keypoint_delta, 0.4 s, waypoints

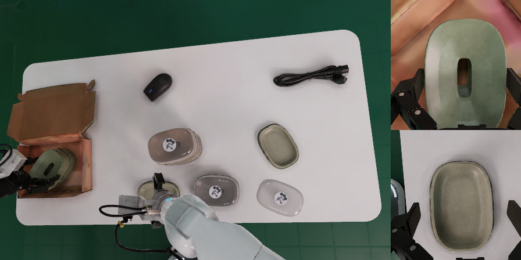R -267 843 -93, -45 89 1, 2 0 100, 103. L -627 838 -1, 21 93 30, 81 0 -59, 96. Camera 894, -15 98 14, 99 16 0

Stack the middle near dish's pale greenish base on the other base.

R500500501500501495500501504 L502498505491499510513498495
